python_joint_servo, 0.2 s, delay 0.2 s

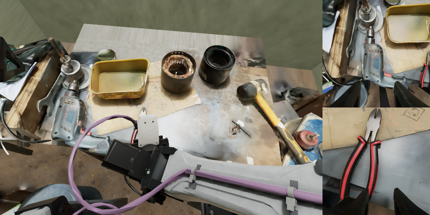R joints 68 93 43 -22 30 56, 194 22 59, 57 6 -82, 12 -99 1, 27. L joints 12 74 90 -78 5 12, 274 272 317, 48 1 -88, -1 -100 -1, 35. Camera 61 2 573, 43 -4 -90, -4 -100 2
right.servo_j([1.184, 1.620, 0.750, -0.378, 0.531, 0.973])
right.gripper.move(0.027)
left.servo_j([0.211, 1.285, 1.569, -1.369, 0.092, 0.201])
left.gripper.move(0.035)

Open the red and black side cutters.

right.servo_j([1.194, 1.627, 0.769, -0.384, 0.566, 0.985])
right.gripper.move(0.026)
left.gripper.move(0.034)
